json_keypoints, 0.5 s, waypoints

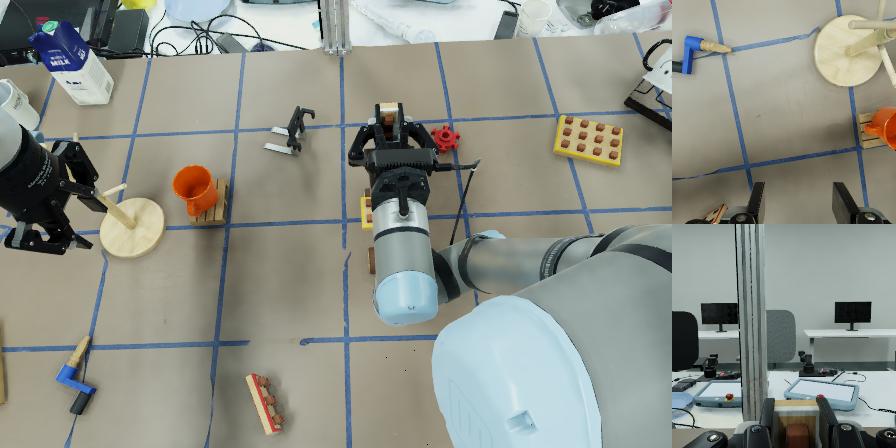R 616 -83 256, 100 1 0, 1 -100 0, 32. L 417 322 309, 0 0 -100, 99 -17 0, 49. Camera 177 -20 802, 42 4 -91, -2 -100 -5
{"right": {"points": [496.3, -84.2, 256.4, 616.1, -57.4, 256.0, 616.5, -109.0, 255.8]}, "left": {"points": [416.9, 321.8, 428.5, 450.9, 315.8, 308.5, 382.7, 327.6, 308.5]}}

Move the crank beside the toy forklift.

{"right": {"points": [496.6, -83.9, 302.0, 616.3, -51.4, 301.1, 616.8, -114.5, 301.0]}, "left": {"points": [416.8, 321.7, 428.4, 450.9, 315.8, 308.4, 382.6, 327.5, 308.4]}}
